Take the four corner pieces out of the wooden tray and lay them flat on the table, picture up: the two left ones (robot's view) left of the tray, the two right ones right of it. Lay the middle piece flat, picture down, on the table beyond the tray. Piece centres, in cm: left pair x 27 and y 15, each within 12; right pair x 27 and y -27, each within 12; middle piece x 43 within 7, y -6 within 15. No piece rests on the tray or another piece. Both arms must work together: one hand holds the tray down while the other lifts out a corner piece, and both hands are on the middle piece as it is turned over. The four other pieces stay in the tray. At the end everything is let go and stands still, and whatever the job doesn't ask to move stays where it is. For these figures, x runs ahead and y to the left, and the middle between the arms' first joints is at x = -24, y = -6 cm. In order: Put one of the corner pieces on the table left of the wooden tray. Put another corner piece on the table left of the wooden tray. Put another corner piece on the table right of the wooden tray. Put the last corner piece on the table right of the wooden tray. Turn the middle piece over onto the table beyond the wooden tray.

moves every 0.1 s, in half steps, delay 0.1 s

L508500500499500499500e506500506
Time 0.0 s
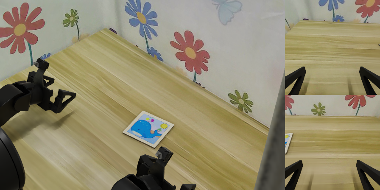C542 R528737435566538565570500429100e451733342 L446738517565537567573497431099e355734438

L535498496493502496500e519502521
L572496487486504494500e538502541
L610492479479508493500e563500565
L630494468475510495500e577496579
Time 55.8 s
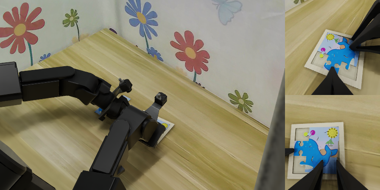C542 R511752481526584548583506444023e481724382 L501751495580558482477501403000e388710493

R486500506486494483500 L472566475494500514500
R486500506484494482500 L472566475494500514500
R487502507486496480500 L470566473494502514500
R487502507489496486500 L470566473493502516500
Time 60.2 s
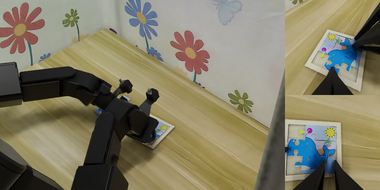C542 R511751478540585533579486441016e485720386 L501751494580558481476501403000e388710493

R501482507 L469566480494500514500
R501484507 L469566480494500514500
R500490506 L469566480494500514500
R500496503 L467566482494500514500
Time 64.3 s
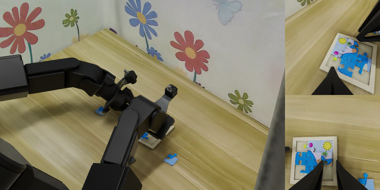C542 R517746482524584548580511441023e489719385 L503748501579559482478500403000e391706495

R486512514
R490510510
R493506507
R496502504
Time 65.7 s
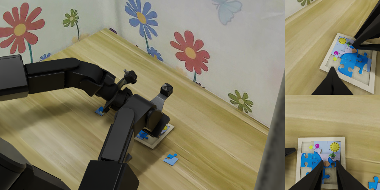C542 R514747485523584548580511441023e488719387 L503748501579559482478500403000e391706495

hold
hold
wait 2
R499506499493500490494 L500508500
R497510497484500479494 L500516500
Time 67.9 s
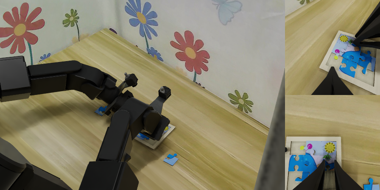C542 R517751484533584543580499440016e489718387 L504751501580557481477500403000e393706495

R482512496500506503500 L470566476497500514500
R477514497500504503500 L470564476497500514500
R480514497 L470564476497502514500
R483512497 L469564475497502514500
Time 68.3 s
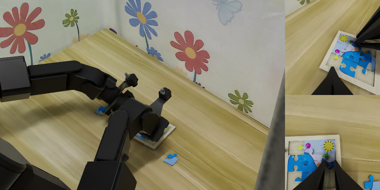C542 R517751483535584542578499437016e488718388 L504751501580557482477500403000e393706495

R484510499 L469566478497502514500
R484512499 L470564476497502514500
R486510497 L469566478497502514500
R491510497 L469566478497502514500
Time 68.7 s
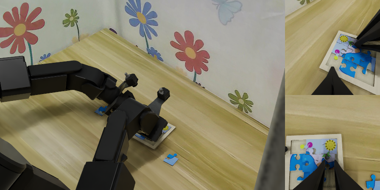C542 R515751484534584542578500437016e487719388 L504751501580557482477500403000e393706495

R496508496 L469566478496502516500
R497508497 L469566478496502516500
R497508497 L469564478497502514500
R497508497 L469564478497502514500
R501508493 L469564478497502514500
R506508491 L469564478497500514500
R508508489 L469564478497502514500
R511508489 L467564476496502516500
R510506490 L469564478497502514500
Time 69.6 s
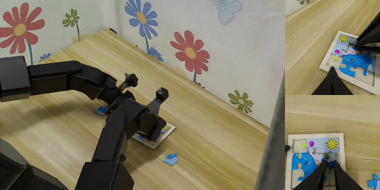C542 R515752484534584542578500438016e487719388 L505751501580557482477500403000e393706495

R511506489 L469564478497502514500
R513506487 L469566478497500514500
R514506486 L469564478497502514500
R514506486 L469564475497502514500
R514506486 L469566478497500514500
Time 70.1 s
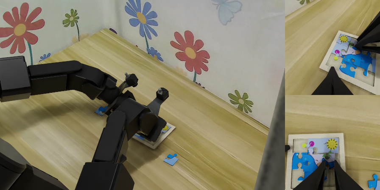C542 R515752484533584543578500438016e487719387 L505751501580557482477500403000e393706495

R514506486 L467564476497502514500
R515506487 L469564475497502514500
R514506489 L469564475497502514500
R510506490 L467564476497502514500
R508506491 L467564476497502514500
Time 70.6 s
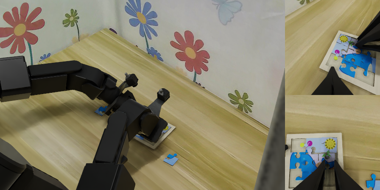C542 R515752483533584543578500438016e487719387 L505751501580557482477500403000e393706495

R507506493 L469564478497502514500
R511506491 L469564478497502514500
R515506490 L469564478497502514500
R517506489 L469564478497502514500
R517506489 L469564478497502514500
R515506490 L469564478497502514500
R511506491 L469564478497502514500
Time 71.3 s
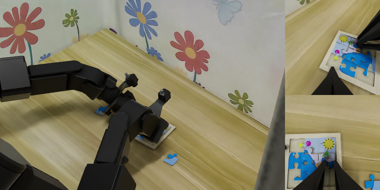C542 R516752482533584543579501438016e487719386 L505751501580557482477500403000e393706495

R510504493 L469564478497500514500
R510504493 L469564478497502514500
R510504493 L467564476497502514500
R510504493 L469564478497502514500
R510504493 L469564478497502514500
R510504493 L469564478497502514500
R504504499497504500500 L469564478497502514500
R500502500 L469564478497502514500
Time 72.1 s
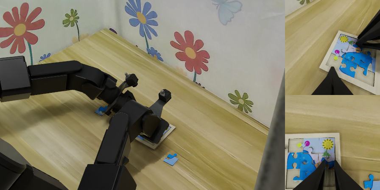C542 R516752482533584543578501438016e488719386 L505751501580557482477500403000e393706495

R499494501 L469564478497502514500
R499486504 L469566478497502514500
R501472507 L469564478497500514500
R503460511 L467566479496500516500
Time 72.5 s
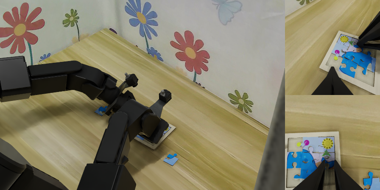C542 R516752481533585540577500436016e488719386 L505751500580557481477500403000e393706495

R512456528509494503507 L467566476496502516500
R519454547516488507507 L467564479497502514500
R530462552517494508500 L467564479497500514500
R539466552514500506500 L467564479497500514500
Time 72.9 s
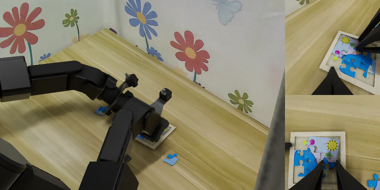C542 R515751484525587543580507440022e489718387 L505751500580557481477500403000e393706495

R526470539510500501500 L466564478496502516500
R510476532507500499500 L466564478496502516500
R500484534507498499500 L467564479497500514500
R499488533507498499500 L467564479497500514500
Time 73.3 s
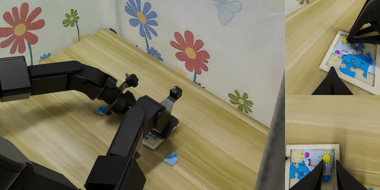C542 R520751487524586546579511440023e491716389 L505751500580557481477500403000e393706495

R497496525 L466564478497502514500
R494498520 L466566478497502514500
R493500518 L467564479497502514500
R493500516 L466566478497502514500
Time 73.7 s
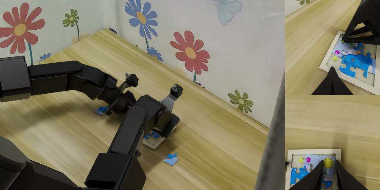C542 R521751489525584548579511440023e491715391 L505751501580557482477500403000e393706495

R492504514e506492511 L467566479497502514500
R489508514e503492511 L467564479497502514500
R487510513 L467564479496502516500
R487504513 L467564479496502516500
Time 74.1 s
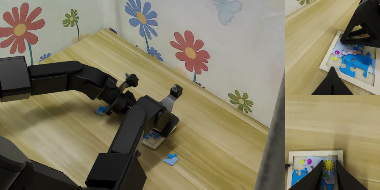C542 R521752490524583549579513440023e491715391 L505751501580557482477500403000e393706495

R486504511 L467564479497500514500
R483504514 L467564479497500514500
R483504514 L467564476497502514500
R483502514 L466564478497502514500
R483504514 L466564478497502514500
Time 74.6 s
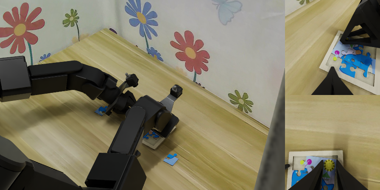C542 R521752490525583549578513439023e491715391 L505751501580558482477500403000e394706495

R483504514 L466564478497502514500
R483504514 L467564479497500514500
R483504514 L466564478497500514500
R483504514 L466564478497502514500
R483504514 L466564478497502514500
R487504510499500501500 L466564478497502514500
R492502506500502503500 L466564478497502514500
R496502501501504504500 L467564479497502514500
L466564478497502514500
R494504497500508503500 L467564479497500514500
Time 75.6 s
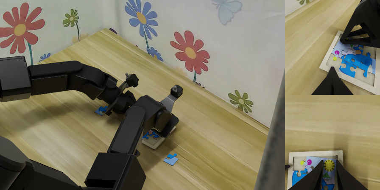C542 R521752490525583549577513438023e490715391 L505751501580558482477500403000e394706495

R491504497500512503500 L467564479497500514500
R489506497501508501500 L466564478497502514500
R487506499 L466564478497502514500
R487506502 L466564478497502514500
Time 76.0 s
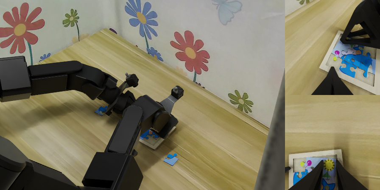C542 R521752490527583549574515434023e489716392 L505751501580558482477500403000e394706495

R487506502 L466564478497502514500
R489506500 L467564479497500514500
R492506500 L466564478497502514500
R489506500 L466564478497502514500
R487504502 L467564479497500514500
R487504502 L466564478497502514500
R490506501 L466564478497502514500
R490506501 L467564479497502514500
R489506503493500496500 L466564478497502514500
R489506506489500492500 L467564479497500514500
R492506506489498492500 L466566480497500514500
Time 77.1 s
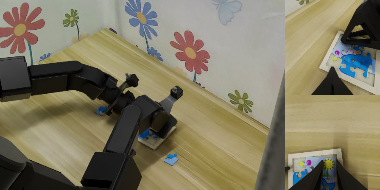C542 R521752489530583547573512433023e489716392 L505751500580558481477500403000e394706495

R493504507491498494500 L466566478497502514500
R494504506493498496500 L464566479497502514500
R494504506493498496500 L466566480497500514500
R497502506490498493500 L466564480497500514500
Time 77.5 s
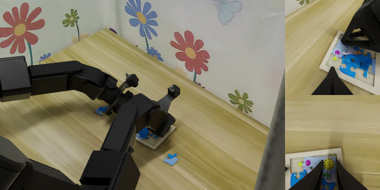C542 R521752489533584543573506432023e489715394 L505751500580558482477500403000e394706495

R497502506487498487500 L464566479496502516500
R497502506484498485500 L466564478497502514500
R497502506483498483500e514476525 L466564480497500514500
R497500506480498483496e514474528 L466564480497500514500
